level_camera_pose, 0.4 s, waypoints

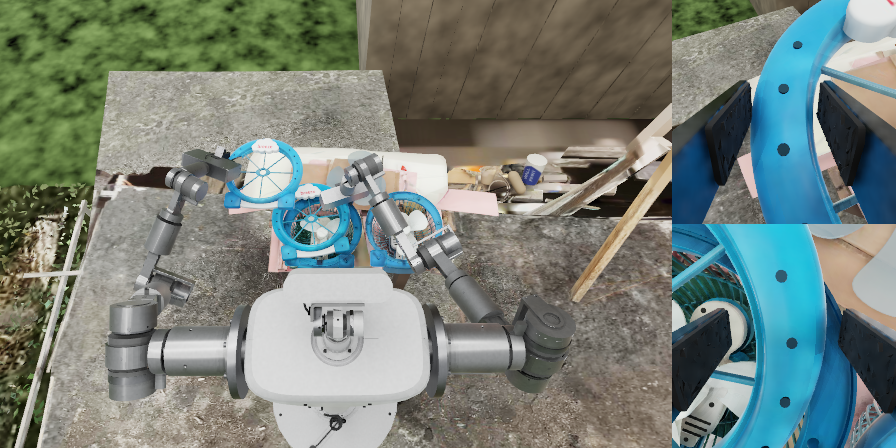R 29 1275 737, -7 97 25, 94 -2 35, 64. L -350 1154 855, 30 64 71, 92 0 -39, 37. Camera 1410, 1 89 46, 100 -1 0
R507819434493597525594498535064 L413789464530564571592500461037

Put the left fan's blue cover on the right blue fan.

R507819434493597525594498535000 L413789464530564571592500461000
